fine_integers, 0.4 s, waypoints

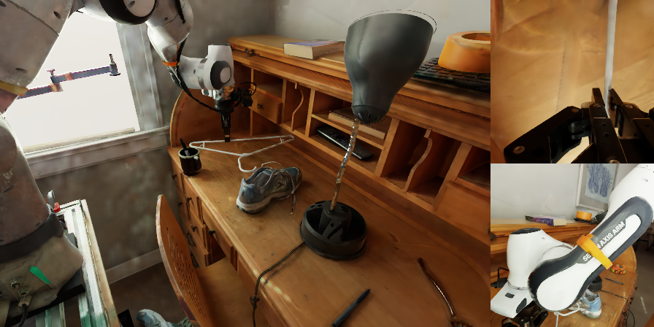R 623 286 80, 4 -1 -100, -50 -87 -1, 6. Camera 152 -532 547, 48 70 -53, 83 -56 0
62305,28556,8030,-30325,8056,-622,647

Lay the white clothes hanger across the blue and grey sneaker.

60721,28200,10211,-30329,8297,25,0
